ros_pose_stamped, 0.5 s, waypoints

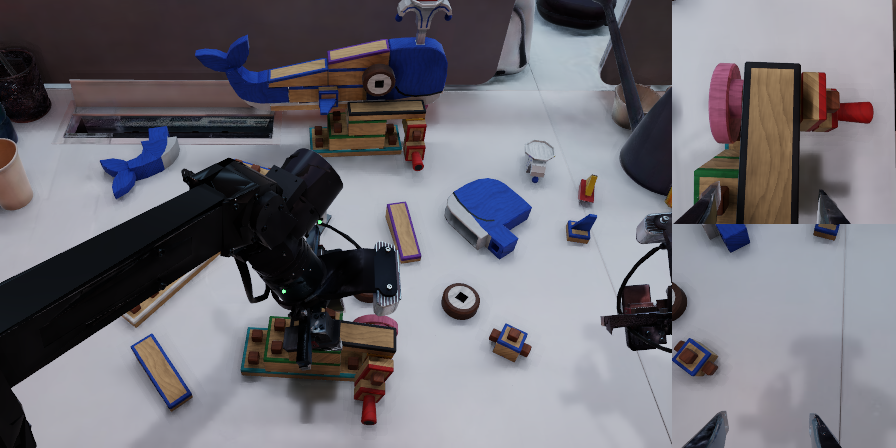R 342 -335 168, 57 6 -82, 11 -99 1, 40. L 348 -1 118, 1 -40 -92, -100 3 -2, 49. Camera 6 2 707, 64 0 -77, 1 -100 1
right_pose: {position: {x: 0.3422, y: -0.3354, z: 0.1677}, orientation: {x: -0.952, y: -0.051, z: -0.302, w: 0.013}}
right_gripper: {position: 0.0397}
left_pose: {position: {x: 0.3479, y: -0.0014, z: 0.1179}, orientation: {x: 0.680, y: -0.704, z: 0.150, w: 0.140}}
left_gripper: {position: 0.0485}

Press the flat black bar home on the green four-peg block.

right_pose: {position: {x: 0.3422, y: -0.3357, z: 0.1677}, orientation: {x: -0.952, y: -0.051, z: -0.302, w: 0.013}}
right_gripper: {position: 0.0400}
left_pose: {position: {x: 0.3482, y: 0.0285, z: 0.1266}, orientation: {x: 0.680, y: -0.712, z: 0.138, w: 0.112}}
left_gripper: {position: 0.0458}
